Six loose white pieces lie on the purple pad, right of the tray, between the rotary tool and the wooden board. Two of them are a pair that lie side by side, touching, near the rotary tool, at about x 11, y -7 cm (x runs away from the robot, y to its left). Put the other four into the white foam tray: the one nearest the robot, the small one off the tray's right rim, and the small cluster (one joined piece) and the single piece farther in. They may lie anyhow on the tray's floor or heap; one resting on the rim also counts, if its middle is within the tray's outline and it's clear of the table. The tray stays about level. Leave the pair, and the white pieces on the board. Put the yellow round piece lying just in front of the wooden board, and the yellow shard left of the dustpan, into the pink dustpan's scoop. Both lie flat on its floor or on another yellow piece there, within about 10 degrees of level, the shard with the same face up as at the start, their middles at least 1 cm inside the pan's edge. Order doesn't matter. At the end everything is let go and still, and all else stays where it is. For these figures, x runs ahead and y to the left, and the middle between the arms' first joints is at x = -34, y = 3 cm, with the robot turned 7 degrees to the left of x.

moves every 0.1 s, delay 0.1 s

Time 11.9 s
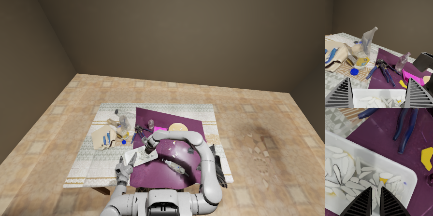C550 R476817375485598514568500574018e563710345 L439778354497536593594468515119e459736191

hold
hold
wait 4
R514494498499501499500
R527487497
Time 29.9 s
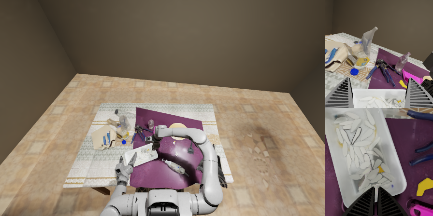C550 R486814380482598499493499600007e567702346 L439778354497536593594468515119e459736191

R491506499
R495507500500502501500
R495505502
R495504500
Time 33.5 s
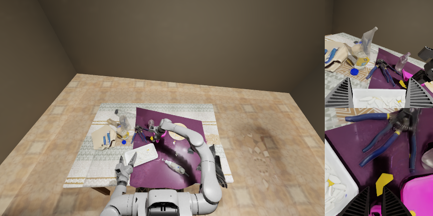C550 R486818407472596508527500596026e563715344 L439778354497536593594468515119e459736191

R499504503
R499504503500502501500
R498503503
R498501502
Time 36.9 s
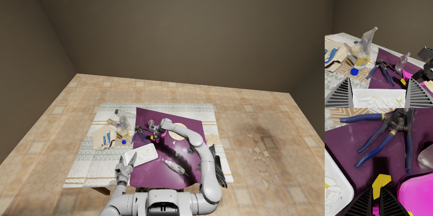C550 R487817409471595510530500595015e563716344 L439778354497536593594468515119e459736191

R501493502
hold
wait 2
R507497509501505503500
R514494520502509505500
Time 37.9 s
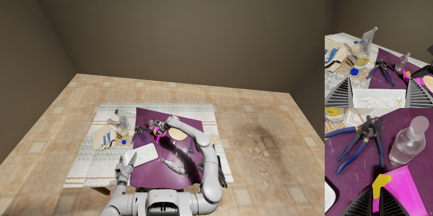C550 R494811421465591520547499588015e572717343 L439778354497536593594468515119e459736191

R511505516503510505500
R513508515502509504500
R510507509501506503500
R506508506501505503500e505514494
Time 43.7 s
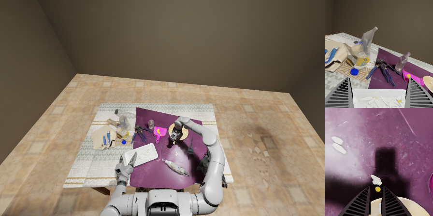C550 R541820406500600500419500559025e587705341 L439778354497536593594468515119e459736191

R496496503
R497497502
R498498501
R498499502
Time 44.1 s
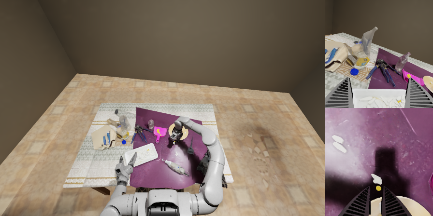C550 R541820406500600500419500558025e587704342 L439778354497536593594468515119e459736191

R498499501
hold
hold
hold
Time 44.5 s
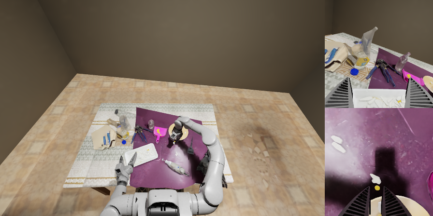C550 R541820406499600500419499559025e587704342 L439778354497536593594468515119e459736191

hold
R501501501
R500502502
R500504501
R500507500
R500507499
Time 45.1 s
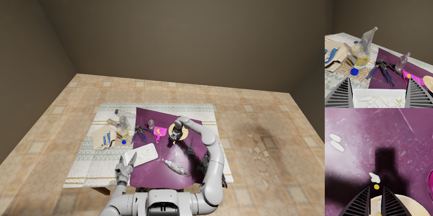C550 R541820407499600501419499559025e586704342 L439778354497536593594468515119e459736191

R500506499
R500504499
R501503500
R501502500
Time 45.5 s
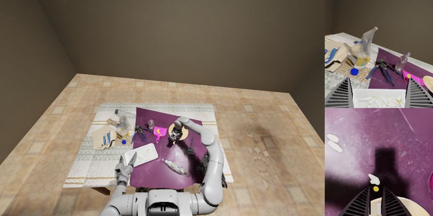C550 R541822407499600500419499559025e586705342 L439778354497536593594468515119e459736191

R501502500e496498502
R501502500500499499495e496498502
R501500500500499499495
R501501500500499500494
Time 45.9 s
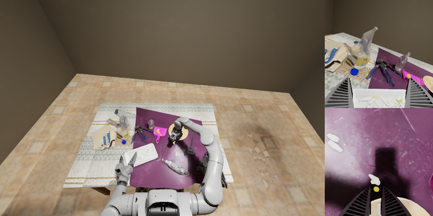C550 R541822407499600500419499559021e585705342 L439778354497536593594468515119e459736191

R501501500500500500494
R501500500500500500494
R500500500500500500494
R500500500500500500495
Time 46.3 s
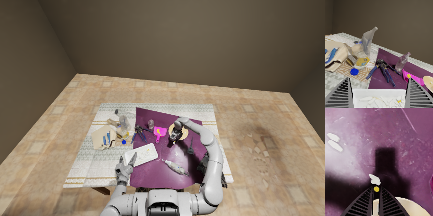C550 R541822407500600500419499558012e585705342 L439778354497536593594468515119e459736191

R500500500500500500495
R500500500500500500495
R500500500500500500495
R500500500500500500495
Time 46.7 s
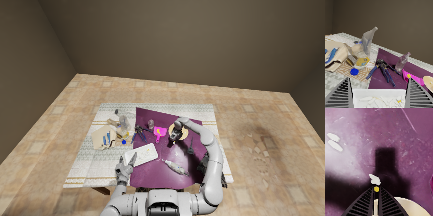C550 R541822407500600500419499558010e585705342 L439778354497536593594468515119e459736191

R499496500500500500507
R499491501
R497481504
R494474505
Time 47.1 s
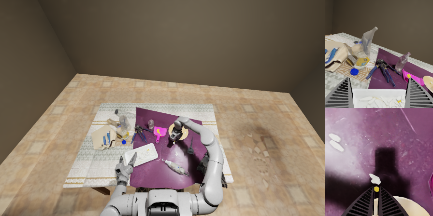C550 R541820407500600500419500558010e585704342 L439778354497536593594468515119e459736191

R495482504
R497493501
R498498500
R498498500
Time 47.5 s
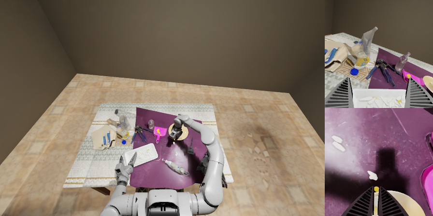C550 R540815408500600500419500558010e585702342 L439778354497536593594468515119e459736191

R498498500
R498498499
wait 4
R494495504499506502500
R489490508499511503500
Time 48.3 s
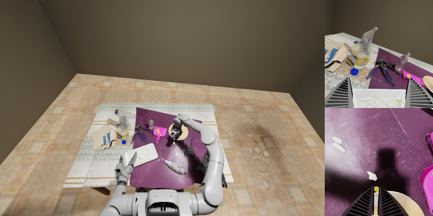C550 R539814408499600500420499560010e585701343 L439778354497536593594468515119e459736191

R488493510499515504500
R486496510499518506500
R487500510499519506500
R488501510499519505500
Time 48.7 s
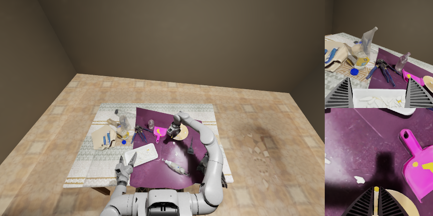C550 R532811412491600499435495576010e583703343 L439778354497536593594468515119e459736191

R487502511499519505500
R485502511499519506500
R486503511499519506500
R486504511499519506500
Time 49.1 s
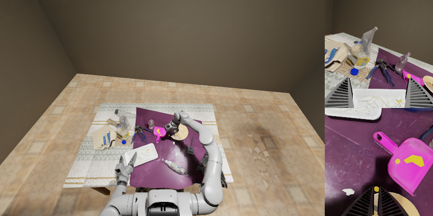C550 R526810417483598501459492591010e581705343 L439778354497536593594468515119e459736191

R486504511499519506500
R487503511499519505500
R487503511498519505500
R486503511498519506500
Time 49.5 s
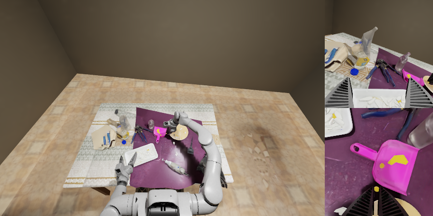C550 R519810421475597505487491599010e579708344 L439778354497536593594468515119e459736191

R487505511499519506500
R488506510499519505500
R488509508499519505500
R488512508499519505500
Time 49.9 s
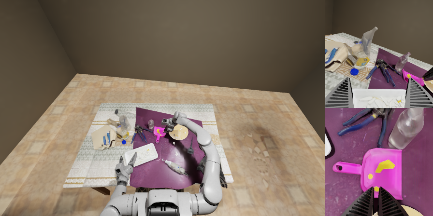C550 R512810426468594512515493599010e576711344 L439778354497536593594468515119e459736191

R493516505498517505500
R497517503498515504500
R499516502499512503500
R501514500499509502500
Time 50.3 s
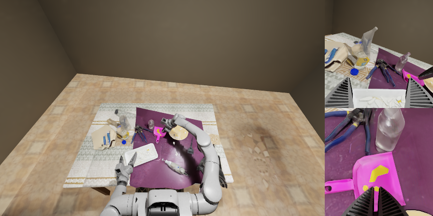C550 R508814429464592518538497592010e575715343 L439778354497536593594468515119e459736191

R503512499499506501500
R503510499499505501500
R502508499499505501500
R502508499500504501500
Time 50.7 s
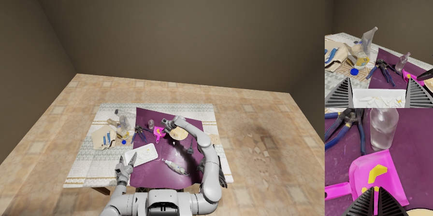C550 R508817429464591520546499589010e575718342 L439778354497536593594468515119e459736191

R502509500500504501500
R503509499499504501500
R503506499499503500514
R503504500500501500507
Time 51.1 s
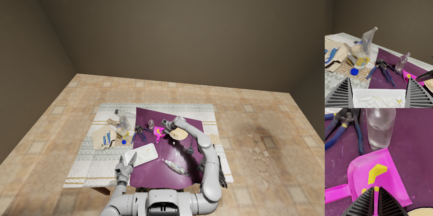C550 R508819429463591521550500586012e576720342 L439778354497536593594468515119e459736191

R503502501
R502502501
R502502500
R502502500
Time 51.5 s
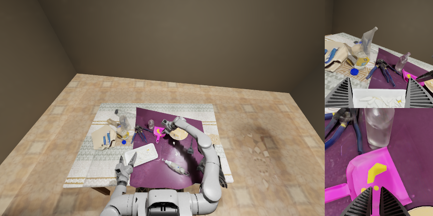C550 R508820429463590521551500586017e576720341 L439778354497536593594468515119e459736191

R501502501
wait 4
R504485497499505498500
R508470493498510497500
R516473486497512497509
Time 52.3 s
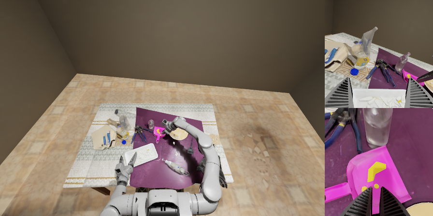C550 R509817428466591522555500583017e578719341 L439778354497536593594468515119e459736191

R526486480496512497509
R529493476496512497506
R530497475496512497500
R530501472496512497500
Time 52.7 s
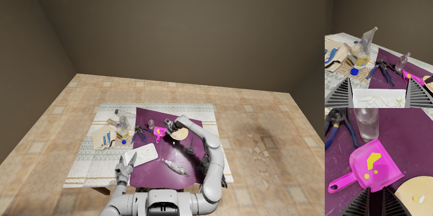C550 R518810421474593524569501573025e586716340 L439778354497536593594468515119e459736191

R530502473496512497500
R530507473495512496500
R527509475496512497500
R522508479497510498500
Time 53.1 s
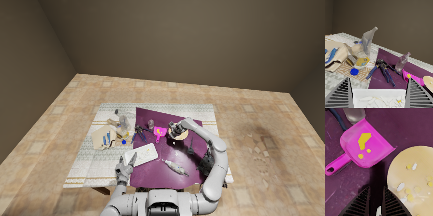C550 R529811411482596523581501559025e594719336 L439778354497536593594468515119e459736191

R517506485498508498500
R511508490498506499500e509496496
R507511493498504499500e506496498
R504505499500504500500
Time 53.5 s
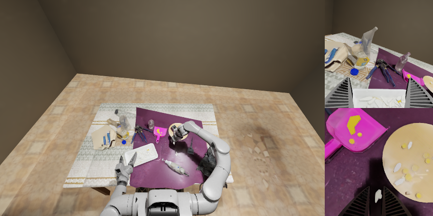C550 R536816404487597521586500550025e599720333 L439778354497536593594468515119e459736191

R503504499500503500500
R503506496499502499500
R503506496499502499500
R502505496
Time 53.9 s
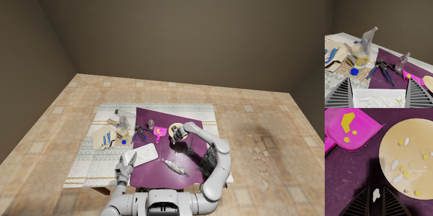C550 R537818404489597521588499547025e599720333 L439778354497536593594468515119e459736191

R502505496499502500500
R502506496
R502506496499502500500
R502503497
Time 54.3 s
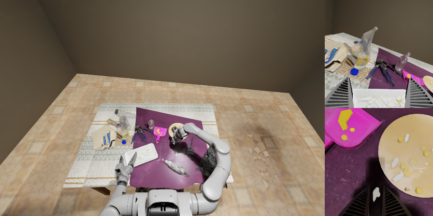C550 R538819403490597521589499545025e599721332 L439778354497536593594468515119e459736191

R501501498e501496501
hold
R498497501
R498498500
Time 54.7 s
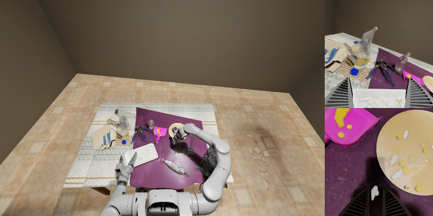C550 R539821403491597521590499544025e600720332 L439778354497536593594468515119e459736191

R498499499
R499499500
hold
hold
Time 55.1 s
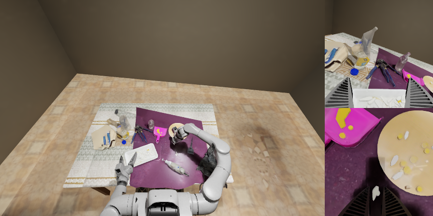C550 R538820403490597521590500544025e600720332 L439778354497536593594468515119e459736191

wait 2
R500503499500501500500
R500506498500502500500
R500506498
R500504498
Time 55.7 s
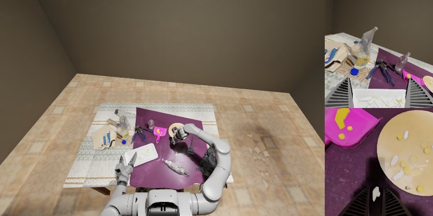C550 R538821403490597521590500543025e600720332 L439778354497536593594468515119e459736191

R500502499
R501502499
R501502499500500500495
R500502499500500500495
R500501500500500500494
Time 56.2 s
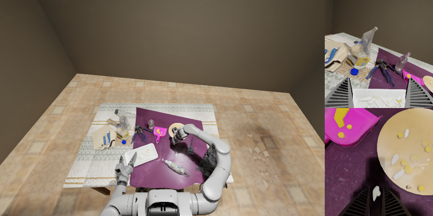C550 R538822402490597521590500543022e600721332 L439778354497536593594468515119e459736191

R500500500500500499494
R500500500500500499494
R499500500500500500494
R500500500500500500494
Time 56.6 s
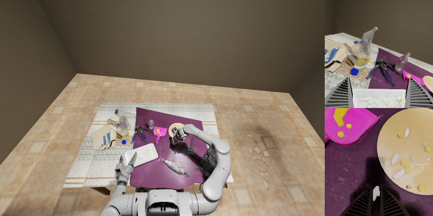C550 R538822402491597521590499543015e600721332 L439778354497536593594468515119e459736191

R500500500500500500495
R500500500500500500507
R500495500
R499491500
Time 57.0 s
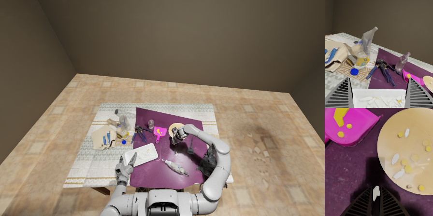C550 R538822402491597521590500543015e600721332 L439778354497536593594468515119e459736191

R497482500
R494475499
R495482501
R498492502
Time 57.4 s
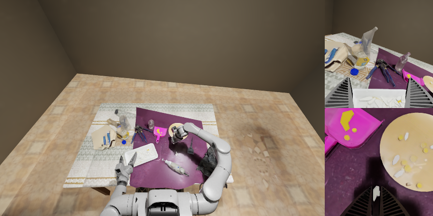C550 R536816401491598520591500542015e600718333 L439778354497536593594468515119e459736191

R500497501
R500497501
R500498501
R500498501
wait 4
R486498496500499500500
R473496492500498500500
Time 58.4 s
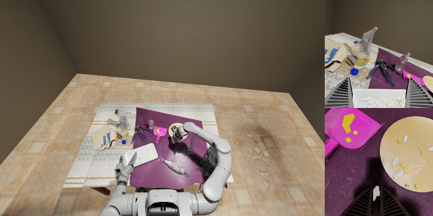C550 R536814402491597521590499543015e599717333 L439778354497536593594468515119e459736191

R464497490500496500500
R464499489500496500500
R465500489499496500500e484491511
R465500489499496500500e483488512
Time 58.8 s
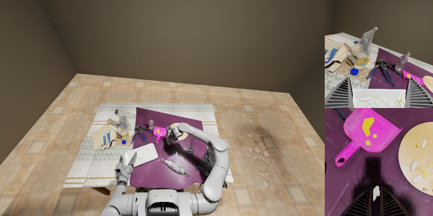C550 R523813397490598519588500547015e594717336 L439778354497536593594468515119e459736191

R462496494501496500500
R465498493501496500500
R466501490500496500500
R465502489500496500500e478489510
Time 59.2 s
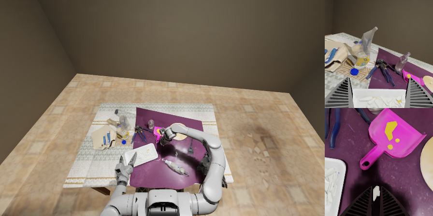C550 R509812393489598519586500551015e586714340 L439778354497536593594468515119e459736191

R466503489500496500500e477486510
R464496494501496500500
R463498492500496500500
R466501490500496500500
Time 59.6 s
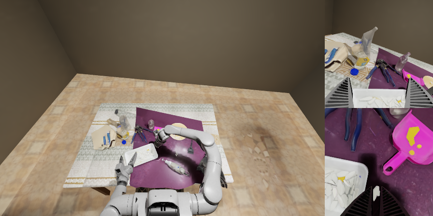C550 R496812389488598518583500556015e577711343 L439778354497536593594468515119e459736191

R467504490500496500500e473492505
R469506490499496500500e473491505
R472503494500497500500
R477504494500498500500
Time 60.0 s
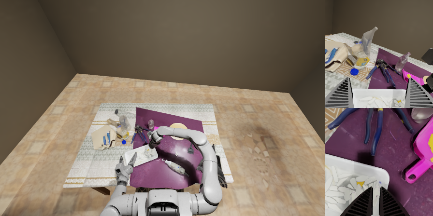C550 R483814385487598517580500560015e567709345 L439778354497536593594468515119e459736191

R487504495
R491506495500499500500e490492501
R491507496e489491501
R488501500501498500500
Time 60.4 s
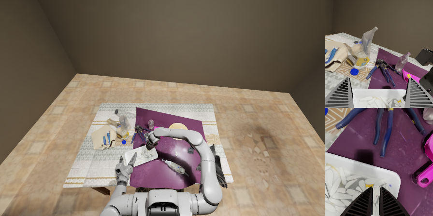C550 R478816383487598516579500561015e562709345 L439778354497536593594468515119e459736191

R490502499
R494504498
R496505498
R496505497
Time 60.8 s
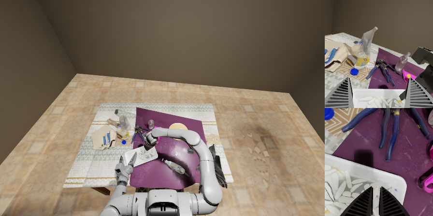C550 R475816382487598517578500563015e559707345 L439778354497536593594468515119e459736191

R496505497e493494500
R496505498e493493500
R494500501
R497501501500499500514
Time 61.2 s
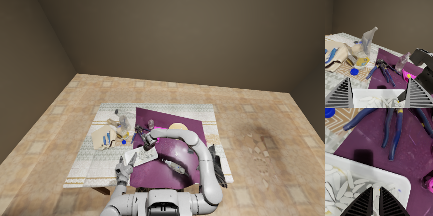C550 R473817381487598517578500563015e557706345 L439778354497536593594468515119e459736191

R500502500500499500512
R501502500500499500507
hold
R501502501
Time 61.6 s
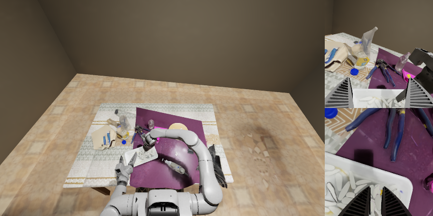C550 R472817381487598516577500563025e556706345 L439778354497536593594468515119e459736191

R501501501
hold
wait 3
R501488500
R501476499
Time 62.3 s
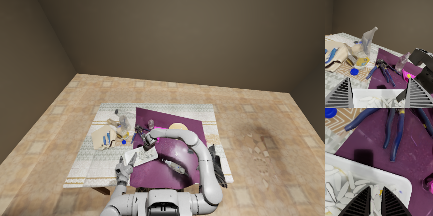C550 R473817381487598516577500564025e557705345 L439778354497536593594468515119e459736191

R505464492
R511459485
R517464481501501500536
R520471478501501500536e528464498
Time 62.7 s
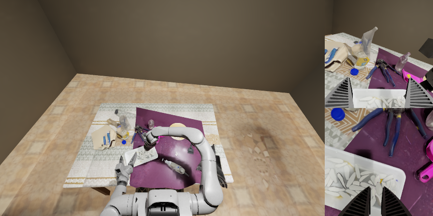C550 R477804376487598516577500564034e562697346 L439778354497536593594468515119e459736191

R512484487500501501518e516474498
R503491500
R499497501
hold
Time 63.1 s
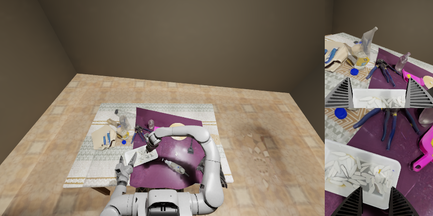C550 R481799372487598516577500563059e568689346 L439778354497536593594468515119e459736191

hold
hold
hold
hold
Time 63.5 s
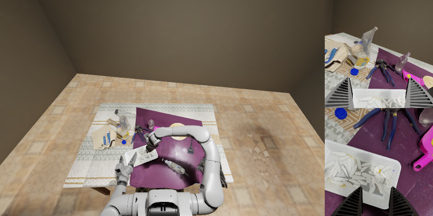C550 R481799372487598516578500563059e568689345 L439778354497536593594468515119e459736191

hold
hold
hold
hold
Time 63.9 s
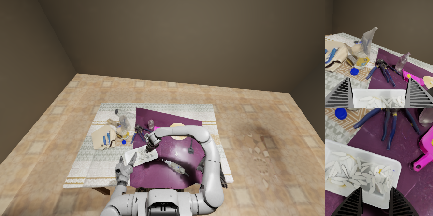C550 R481799372487598516578500563059e568689345 L439778354497536593594468515119e459736191

hold
hold
hold
hold
